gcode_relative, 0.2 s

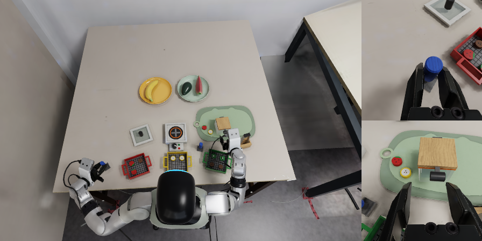R 342 -227 96, 86 19 -48, 21 -98 0, 44. L 201 366 84, 79 -36 -50, -41 -91 1, 18. Camera -99 -18 1095, 47 1 -88, 1 -100 -1

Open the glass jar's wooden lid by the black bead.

T1 G91 G1 X0.7 Y-0.5 Z-0.9 A0.2 B0.0 C-0.3 S44.1
T2 G91 G1 X0.0 Y0.0 Z0.0 A0.0 B0.0 C0.0 S0.0
